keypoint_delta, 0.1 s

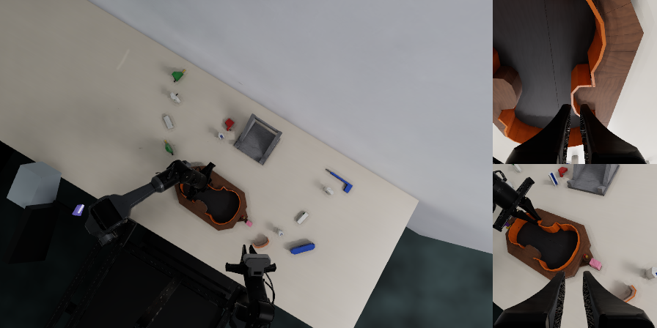R -1 1072 -200, -16 75 65, 96 27 -8, 17. L -158 1242 19, 30 93 -19, 56 -1 83, 11. Camera 1314, -1 100 8, 100 1 0

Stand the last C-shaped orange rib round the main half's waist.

R500500500496499500504501500 L499497500497501495502500503
